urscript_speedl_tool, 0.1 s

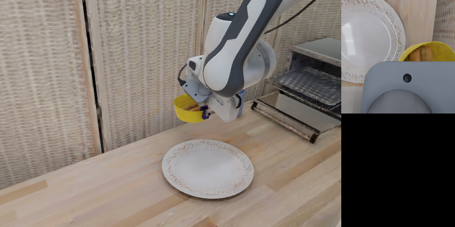R 102 425 743, -12 97 20, -53 -23 82, 2. Camera 566, 0 50 87, 100 -1 0

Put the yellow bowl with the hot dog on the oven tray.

speedl(in_tool([-0.110, -0.011, -0.023, 0.00, 0.00, 0.00]), a=5)
rq_move(255)
